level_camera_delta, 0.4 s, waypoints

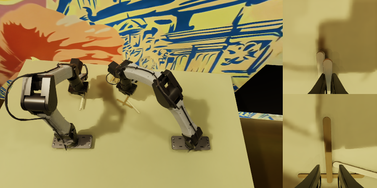R -62 880 469, 1 100 -1, 89 -2 -47, 22. L -329 889 470, -1 100 0, 100 1 0, 9. Camera 925, 2 88 47, 100 -2 0

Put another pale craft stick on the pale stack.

R501520499499497500501 L493510498498501500498
